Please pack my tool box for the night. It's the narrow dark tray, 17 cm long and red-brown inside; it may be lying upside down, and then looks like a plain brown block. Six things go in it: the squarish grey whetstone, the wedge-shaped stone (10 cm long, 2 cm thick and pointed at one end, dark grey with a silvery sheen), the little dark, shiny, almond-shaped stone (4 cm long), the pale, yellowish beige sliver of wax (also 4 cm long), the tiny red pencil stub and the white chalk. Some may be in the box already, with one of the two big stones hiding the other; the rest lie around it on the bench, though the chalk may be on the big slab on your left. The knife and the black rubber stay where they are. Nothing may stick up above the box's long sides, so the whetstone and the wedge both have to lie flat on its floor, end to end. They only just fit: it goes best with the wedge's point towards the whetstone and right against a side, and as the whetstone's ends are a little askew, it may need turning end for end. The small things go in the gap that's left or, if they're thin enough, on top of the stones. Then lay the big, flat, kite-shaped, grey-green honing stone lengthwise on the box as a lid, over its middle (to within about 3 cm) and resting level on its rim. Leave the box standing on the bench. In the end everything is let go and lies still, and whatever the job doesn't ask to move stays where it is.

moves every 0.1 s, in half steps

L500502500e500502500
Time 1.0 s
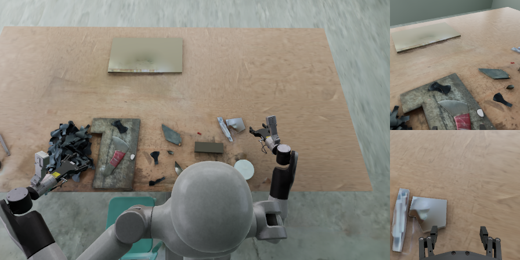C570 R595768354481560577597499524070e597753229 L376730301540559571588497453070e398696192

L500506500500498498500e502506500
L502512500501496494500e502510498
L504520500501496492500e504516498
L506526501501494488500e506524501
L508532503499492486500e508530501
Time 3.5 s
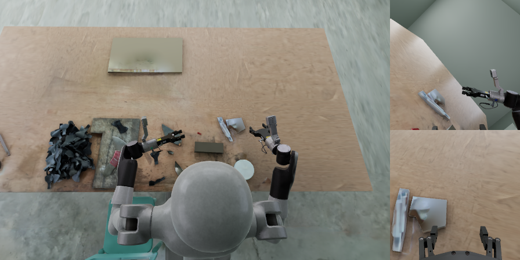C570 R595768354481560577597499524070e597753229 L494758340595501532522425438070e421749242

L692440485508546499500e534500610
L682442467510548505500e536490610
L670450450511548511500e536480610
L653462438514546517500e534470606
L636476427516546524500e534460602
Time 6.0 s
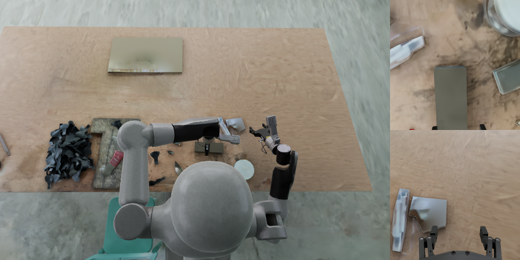C570 R595768354481560577597499524070e597753229 L523781327502600497494497400070e452685309

L484498521507500507500e504488500
L495500510e500496500
hold
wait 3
L498512502
L498524502
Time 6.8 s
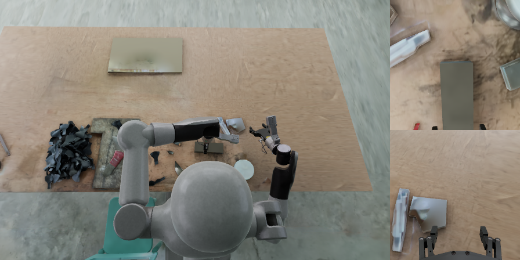C570 R595768354481560577597499524070e597753229 L520782329499600500494500400070e453684309

L498540500
L498548500
L498548498e514514499
L500542498e516508500
L498528502
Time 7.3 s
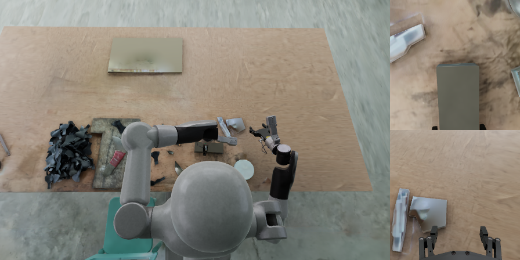C570 R595768354481560577597499524070e597753229 L520792330499600501494500400070e455689309

L498520500
L500510498498498500476
L500504500498500500476
L500502500500500500484
L500502500500500500488
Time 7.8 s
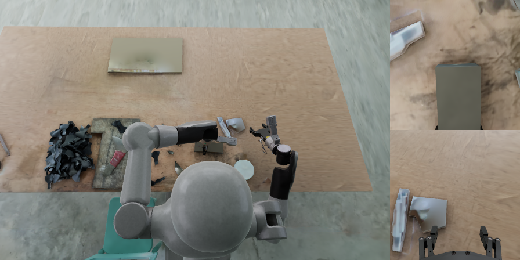C570 R595768354481560577597499524070e597753228 L520794330499600500494500400059e456690309

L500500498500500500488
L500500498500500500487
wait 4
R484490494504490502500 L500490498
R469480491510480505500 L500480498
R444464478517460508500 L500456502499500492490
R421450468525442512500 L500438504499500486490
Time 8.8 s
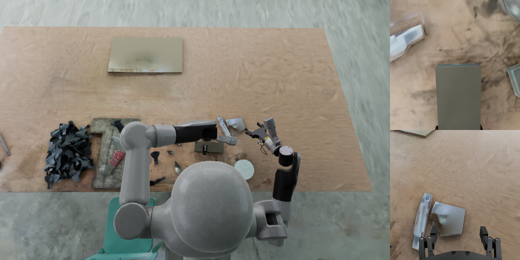C570 R584761351459550576588501547070e601751226 L520788329502600499494499400059e451687308

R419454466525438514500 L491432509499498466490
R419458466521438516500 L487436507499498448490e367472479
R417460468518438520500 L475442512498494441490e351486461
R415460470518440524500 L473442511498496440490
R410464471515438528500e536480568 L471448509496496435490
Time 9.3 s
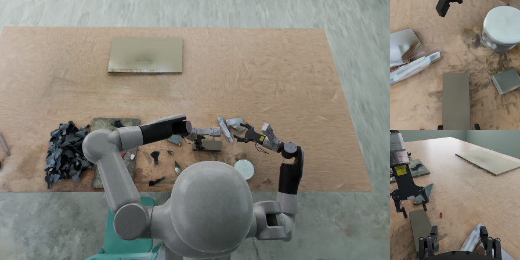C570 R563750342418527550552501585070e607747231 L518774331545589498495501400052e423684302

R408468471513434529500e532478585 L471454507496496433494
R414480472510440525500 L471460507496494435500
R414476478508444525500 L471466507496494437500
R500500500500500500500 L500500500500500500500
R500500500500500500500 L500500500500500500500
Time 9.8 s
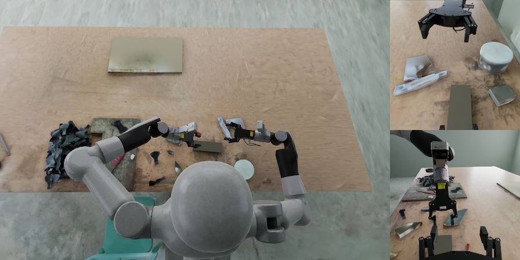C570 R546744336401505514514500599070e618737248 L514766332579562498497500400046e405692290

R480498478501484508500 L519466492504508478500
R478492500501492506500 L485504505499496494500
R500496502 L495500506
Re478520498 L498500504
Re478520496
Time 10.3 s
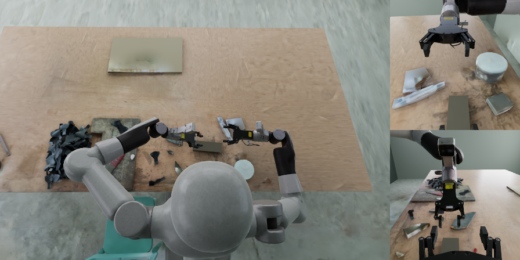C570 R543743334400502508508500600070e616739250 L514764331582557498497501400046e404693289

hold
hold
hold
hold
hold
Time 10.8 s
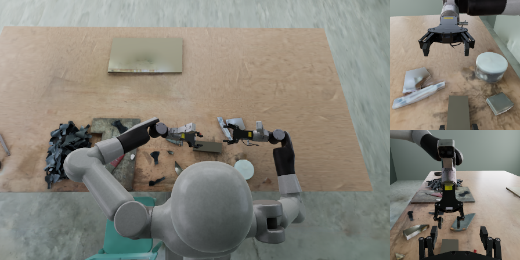C570 R543743334400502508508500600070e615740250 L514764331582557498497501400046e404693289

hold
hold
hold
R517500508500506500500 L500506500501500512500
R535498513500510498500 L502514500502502522500
R568496525499518494500e544460486 L513522495502506542524
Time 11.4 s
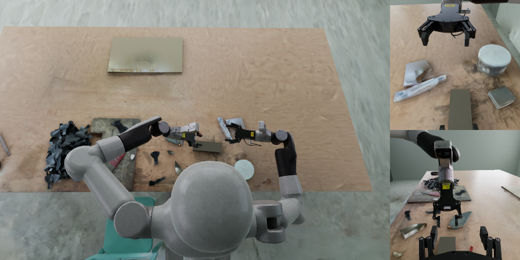C570 R546743336401502512512500599070e616740249 L514766332577563499497501400046e405692290

R593492533499524492500e556446481 L515534493502506560524
R605500532499524490500 L521532492505508569515
R603496534499524492500 L519536492507508573500
R576496527499518494500e531458489 L518536498507508569500
R551496517500512496500e529460495 L516536500506506567500
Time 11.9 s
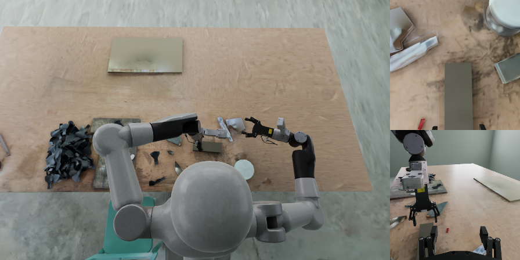C570 R569740344405507532532500595070e626729245 L516776332525597499493501400069e433681306

R524504506498506496500 L512526499503504549500
R508504501 L512514499503504530500
L500508504503500514500
Re508488503 L502502504
Re508488503 L498500504e506490499
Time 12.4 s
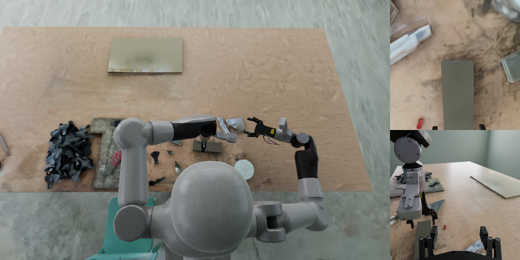C570 R572741345406508534535500594070e628725244 L518780331500600501491501400069e452678309

Le506490499
L498500504
hold
hold
hold
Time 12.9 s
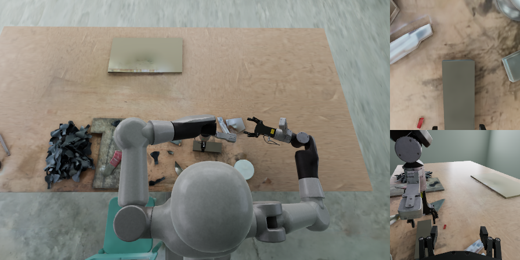C570 R572741345406509534534500594070e629725244 L517780332500600501491501400069e453677309

hold
hold
hold
hold
L500512498
L502524498
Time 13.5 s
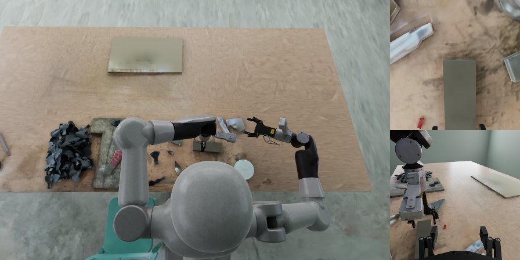C570 R572741345406509534534500594070e629725244 L517782332500600501491501400069e453678309

L501540492
L501550494
L501548494
L500542496e516522500
L500530496e514514499
